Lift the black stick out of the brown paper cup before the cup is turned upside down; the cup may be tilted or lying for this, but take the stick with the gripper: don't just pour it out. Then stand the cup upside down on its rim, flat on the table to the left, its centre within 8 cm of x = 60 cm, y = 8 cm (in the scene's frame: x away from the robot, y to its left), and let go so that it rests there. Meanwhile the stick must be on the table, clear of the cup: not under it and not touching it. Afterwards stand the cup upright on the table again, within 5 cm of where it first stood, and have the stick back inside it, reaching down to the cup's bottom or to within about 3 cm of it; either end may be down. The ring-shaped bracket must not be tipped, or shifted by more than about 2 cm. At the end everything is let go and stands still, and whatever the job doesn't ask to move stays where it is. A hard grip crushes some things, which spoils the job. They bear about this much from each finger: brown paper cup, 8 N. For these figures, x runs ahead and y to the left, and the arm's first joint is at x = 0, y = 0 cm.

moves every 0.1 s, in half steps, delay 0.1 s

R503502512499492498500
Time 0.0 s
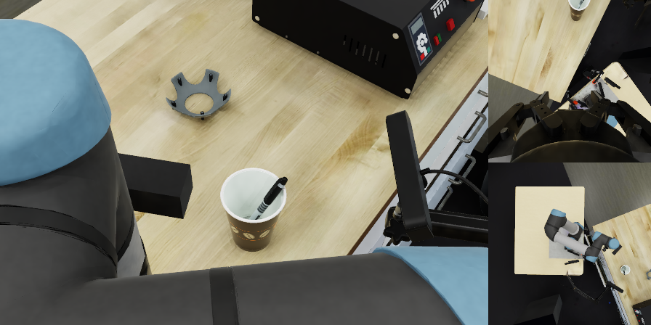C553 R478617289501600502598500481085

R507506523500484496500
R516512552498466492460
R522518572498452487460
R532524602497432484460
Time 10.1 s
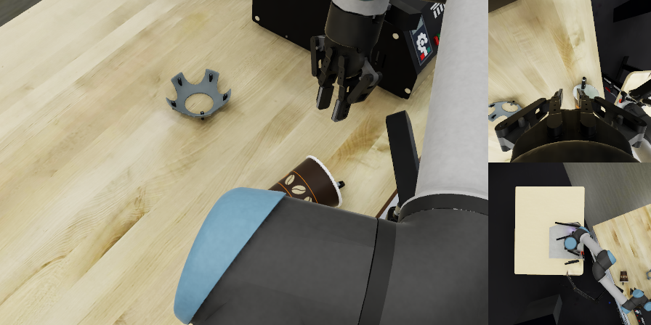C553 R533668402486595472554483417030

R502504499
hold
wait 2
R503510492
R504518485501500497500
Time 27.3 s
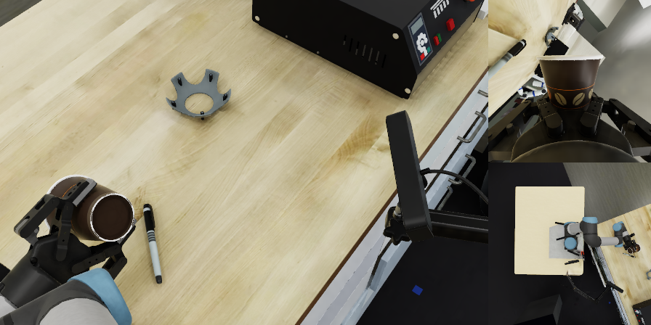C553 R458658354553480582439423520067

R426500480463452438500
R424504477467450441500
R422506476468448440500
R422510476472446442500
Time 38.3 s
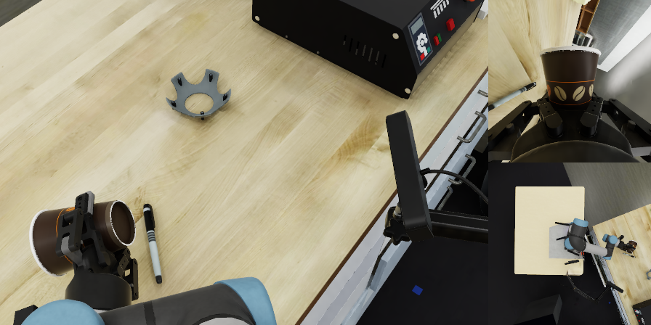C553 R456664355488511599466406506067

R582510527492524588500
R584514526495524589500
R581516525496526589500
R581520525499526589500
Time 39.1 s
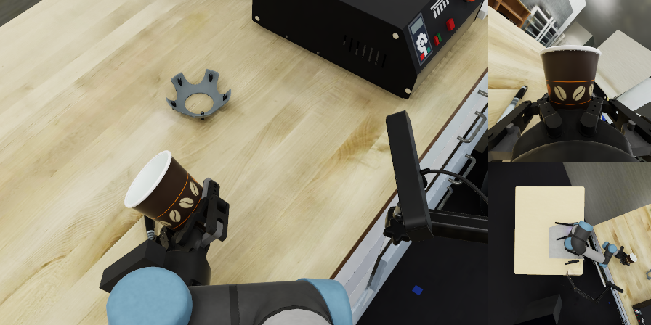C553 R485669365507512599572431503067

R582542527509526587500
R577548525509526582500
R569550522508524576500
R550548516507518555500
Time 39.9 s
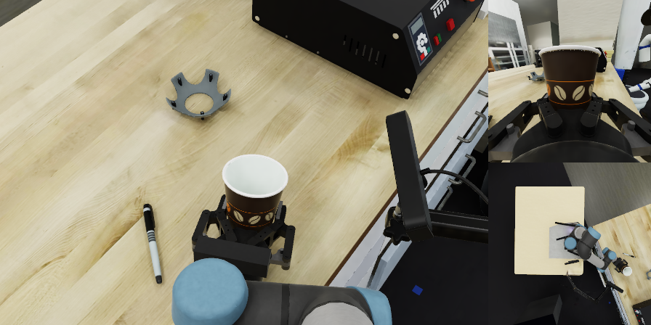C553 R505683372520514597598500480067

R504514498
R503510496500500500518
R501508497500500500518
R501508497500500500518
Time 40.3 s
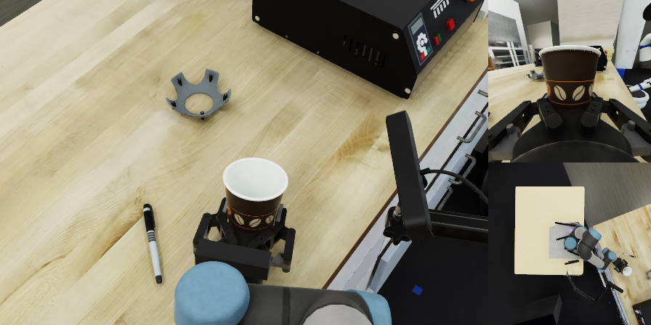C553 R505685372520514597598500480073

R502506499498502501506
R502506499
R502504499
hold
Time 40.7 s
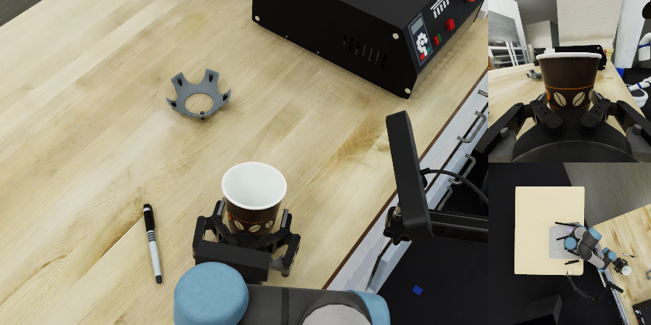C553 R505686372521514597598500479085

hold
hold
R500500496
R499500494
R496496478
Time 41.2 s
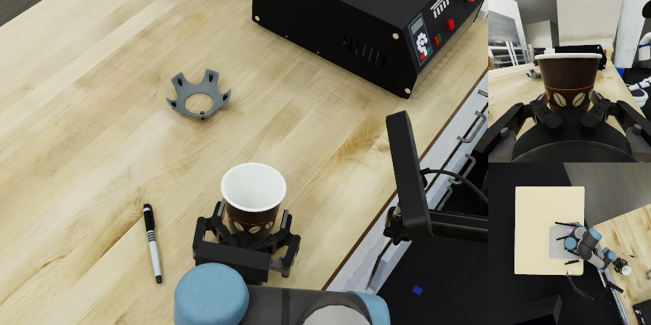C553 R505686371521514597598500479085

R491492464
R485482436
R480476423500498500500
R467464418487496502500
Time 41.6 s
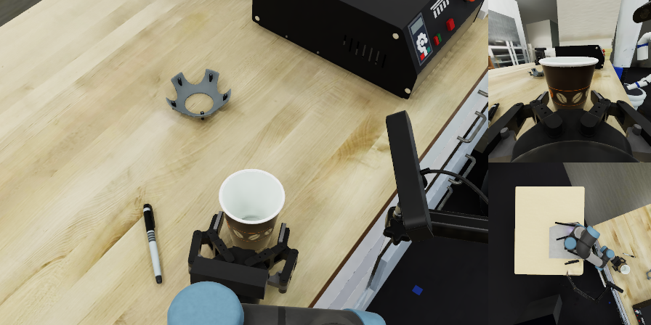C553 R504685363521515597598500479085

R460458426475492503500
R443448448456486506500
R436446464444482507500
R428448489430480507460
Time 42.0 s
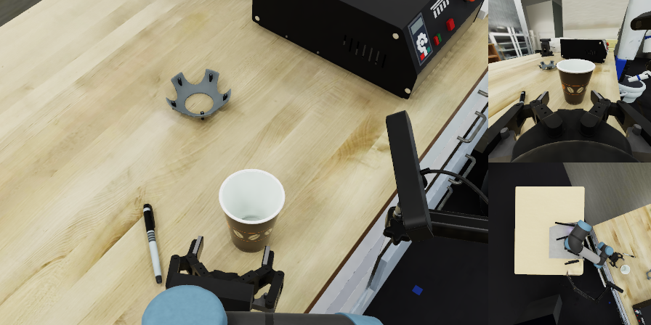C553 R498680352516529594599499483085

R427456496425478505460
R426470507421476503460
R427482509421474498469
R429494514422474496485
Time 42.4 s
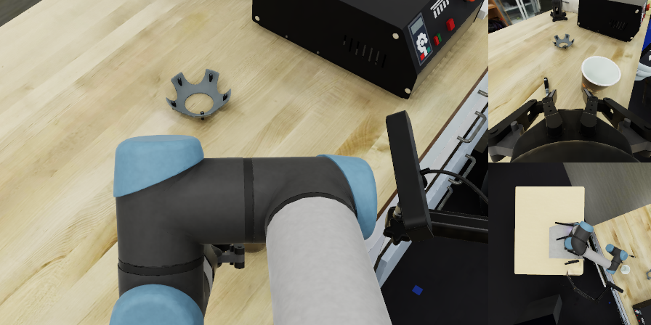C553 R483672351502574568600498500049

R430498516421474494494
R439500516430476494500
R446500513439478494500
R464500509459486498500
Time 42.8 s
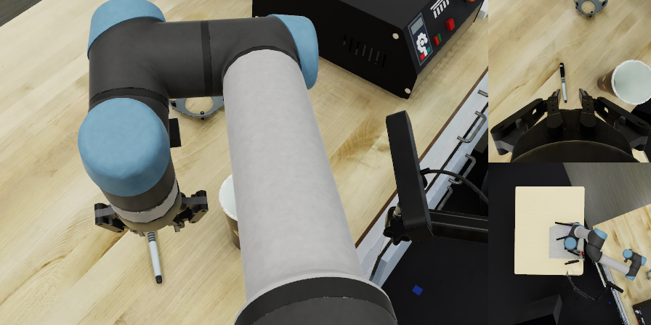C553 R472672353498596526599498516038

R474500506472490498500
R487500502488496499500
R494500501
R497500499
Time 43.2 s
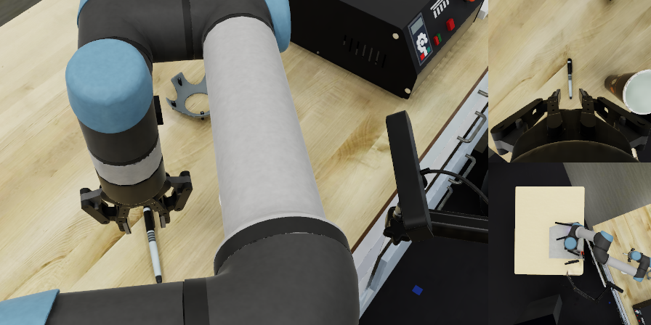C553 R468672354498599510598500522038

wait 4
R501500502
R503500501
R505500502
R505500502
R506500504
R506500504
R506502504
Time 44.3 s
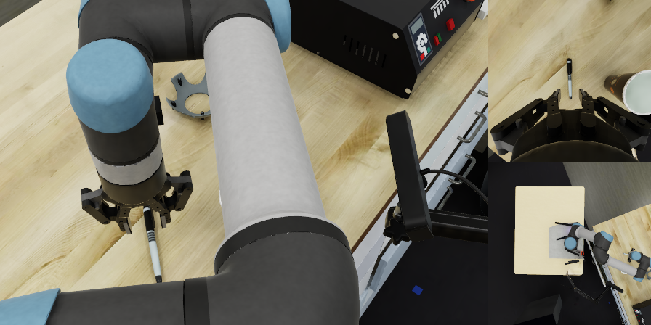C553 R468672354498599510597500522038

R505500502
hold
hold
hold
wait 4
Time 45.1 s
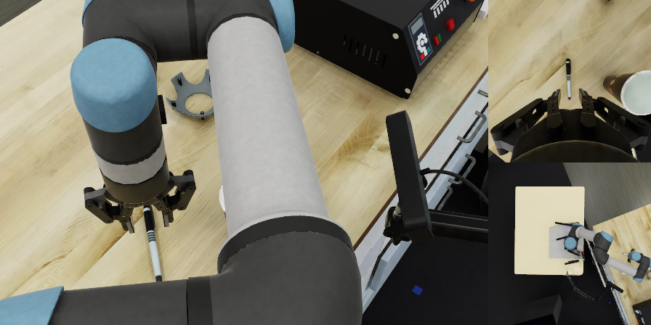C553 R469672355498599510597500522038

R497508508
R495514518
R488534544
R482546560
R478560573500496500500
R477562571
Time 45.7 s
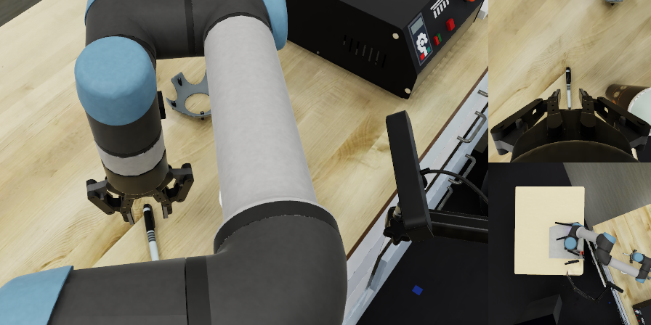C553 R467677361498599510598500522038

R481560556
R484556541
R491542518
R495534509
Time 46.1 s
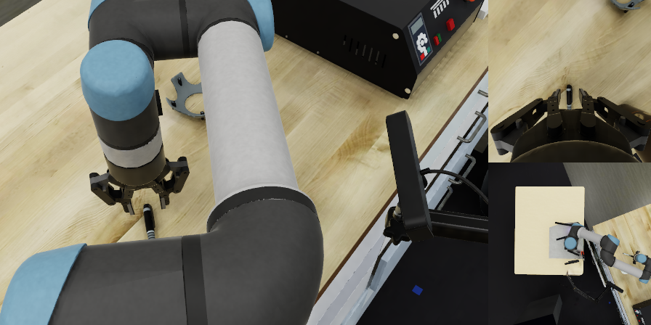C553 R464688372498599510597500524038

R497518499
R496512500
R497506499500498500462
R497506499500498500462
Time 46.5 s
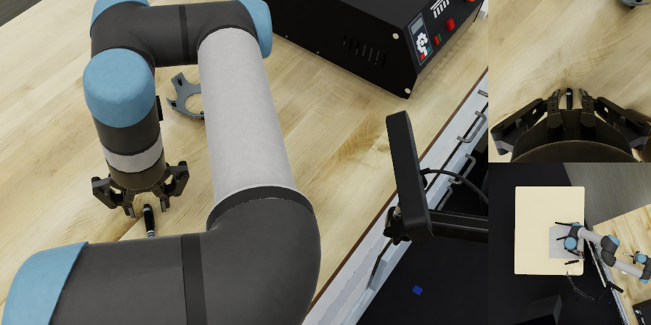C553 R464691373498599510597500524038

R497504499500498500462
R498502501500500500477
R498502501500500500487
R498502501500500500487
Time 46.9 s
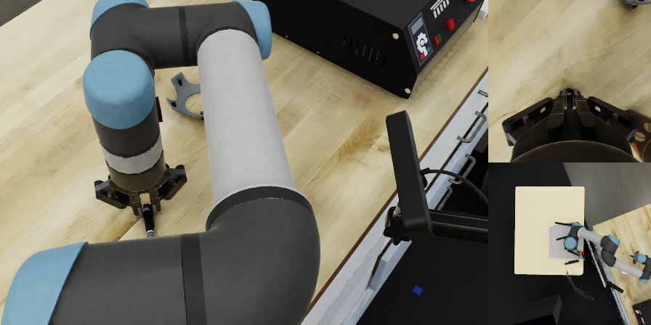C553 R464692373497599510597500525013

R498500501500500500487
hold
hold
hold
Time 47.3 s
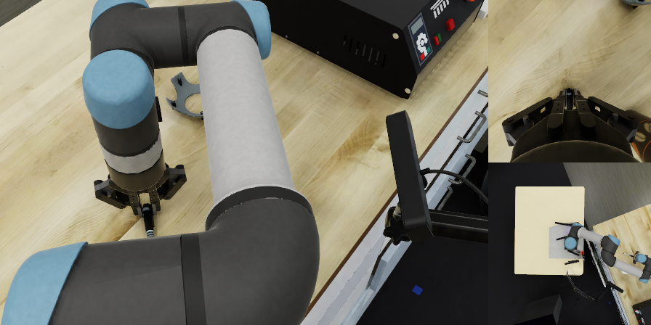C553 R464692373497599510597500525013

R500488500
R500474500
R506442499505502502490
R512414501512504503490
R527382500529510504490
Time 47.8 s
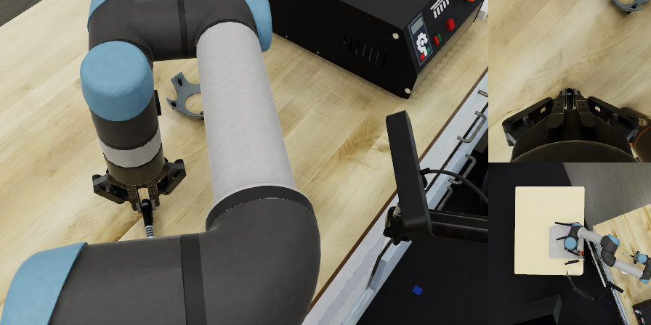C553 R464686373497599511597500524013

R538370501542512504490
R553360499557518508490
R560362500563520510490
R572370498569522509490
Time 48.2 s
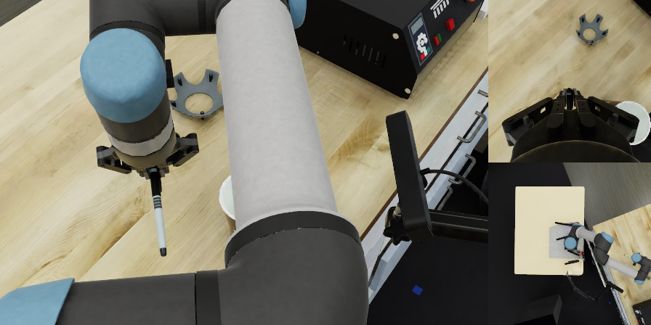C553 R469668373496594533598498518013

R579378497572524507490
R598396495577526503490
R610408493579528502490
R614432491572526498490
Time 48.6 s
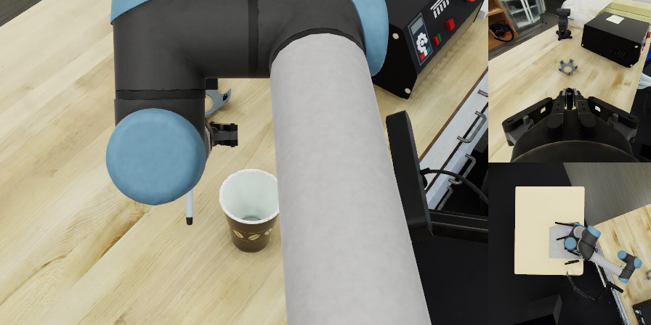C553 R485645373501566575600498500013

R607446490565524497490
R579466493547518497490
R556474493534512497490
R525486497515506499490
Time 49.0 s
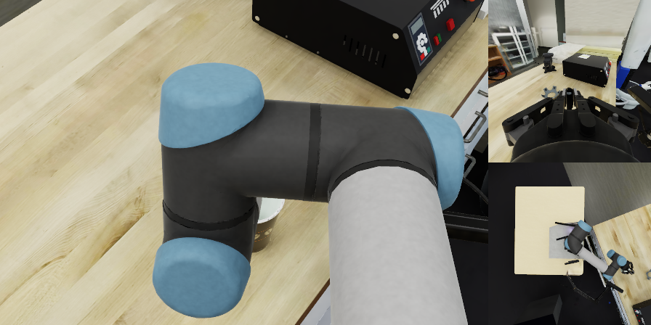C553 R502636372513534593599499486013

R513492496506502499490
R504496498
R504496498
R502496499
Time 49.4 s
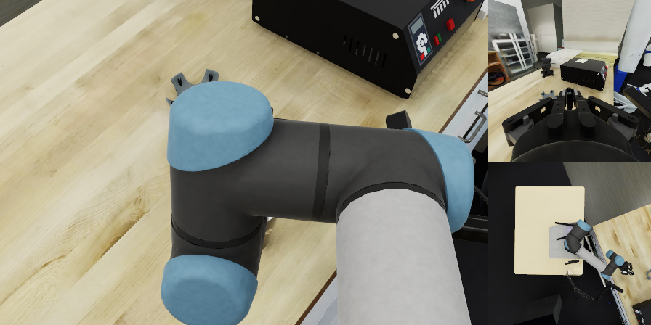C553 R504635372515530594599500485013

R502496499
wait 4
R501510497
R501522497
R500550496
R498572496
